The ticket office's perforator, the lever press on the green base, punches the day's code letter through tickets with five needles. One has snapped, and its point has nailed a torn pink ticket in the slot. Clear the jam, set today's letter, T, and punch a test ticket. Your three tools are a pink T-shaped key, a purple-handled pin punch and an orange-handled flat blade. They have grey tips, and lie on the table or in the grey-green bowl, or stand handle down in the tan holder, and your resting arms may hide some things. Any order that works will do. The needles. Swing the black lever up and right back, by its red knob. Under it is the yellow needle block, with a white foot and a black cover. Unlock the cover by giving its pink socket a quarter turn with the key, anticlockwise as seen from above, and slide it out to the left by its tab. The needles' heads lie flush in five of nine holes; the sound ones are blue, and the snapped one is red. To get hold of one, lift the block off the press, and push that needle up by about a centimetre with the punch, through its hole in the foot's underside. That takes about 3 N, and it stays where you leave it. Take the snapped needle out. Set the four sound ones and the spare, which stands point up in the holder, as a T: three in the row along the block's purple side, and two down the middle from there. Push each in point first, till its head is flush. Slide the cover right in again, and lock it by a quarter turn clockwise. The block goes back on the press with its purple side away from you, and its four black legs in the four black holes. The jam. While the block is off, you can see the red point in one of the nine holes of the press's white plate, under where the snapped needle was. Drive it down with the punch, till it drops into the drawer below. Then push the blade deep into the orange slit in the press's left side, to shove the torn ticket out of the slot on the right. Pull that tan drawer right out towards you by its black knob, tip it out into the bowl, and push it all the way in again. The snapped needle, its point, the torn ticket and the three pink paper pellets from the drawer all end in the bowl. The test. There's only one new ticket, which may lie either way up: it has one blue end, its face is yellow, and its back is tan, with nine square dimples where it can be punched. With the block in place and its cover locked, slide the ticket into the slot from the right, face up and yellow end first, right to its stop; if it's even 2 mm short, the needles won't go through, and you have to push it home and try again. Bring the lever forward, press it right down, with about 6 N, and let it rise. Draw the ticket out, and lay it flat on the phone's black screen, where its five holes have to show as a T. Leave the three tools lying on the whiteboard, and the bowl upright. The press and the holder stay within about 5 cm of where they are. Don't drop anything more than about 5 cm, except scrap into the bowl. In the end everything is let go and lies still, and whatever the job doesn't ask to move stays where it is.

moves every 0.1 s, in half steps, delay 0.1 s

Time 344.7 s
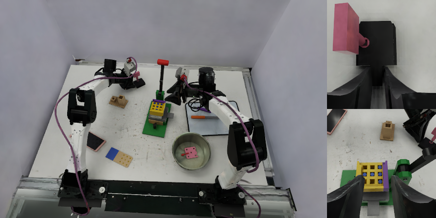C558 R502682386404520522522499598036 L454731440569557544555499416016

R500500500 L501438502
L501438502
L501438502
L501438502506502498490
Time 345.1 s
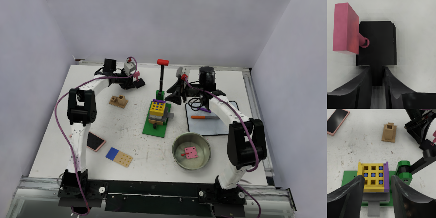C558 R502682386404519521521499598036 L454731439569558544555498416016

L502440503506502498490
L503442505508502497490
L504444509511502498490
L503450512512502497490
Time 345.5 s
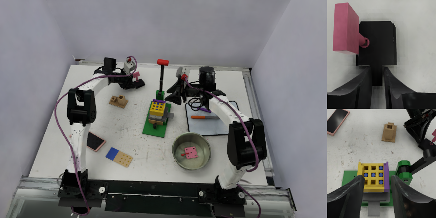C558 R502682386404519521521499598036 L454728438568559542555496417016

L504464514511502498490
L504484509508502497490
L503502505
L503512501
